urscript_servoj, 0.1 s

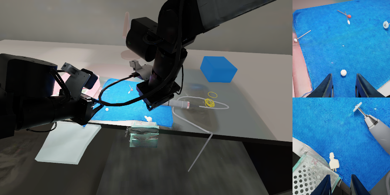R joints 47 105 73 -45 3 12, 268 -36 67, 20 14 -97, 57 -82 0, 23. L joints -32 76 16 25 -2 -1, 284 139 63, 72 -41 -56, -50 -87 0, 27. Camera 0 -3 339, 75 -3 -67, -3 -100 2
servoj([0.8149, 1.8247, 1.2693, -0.7792, 0.0505, 0.2093]) # right
rq_move(194) # right
servoj([-0.5550, 1.3259, 0.2846, 0.4400, -0.0303, -0.0216]) # left
rq_move(185) # left

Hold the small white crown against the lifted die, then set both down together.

servoj([0.8151, 1.8257, 1.2708, -0.7791, 0.0498, 0.2094]) # right
rq_move(195) # right
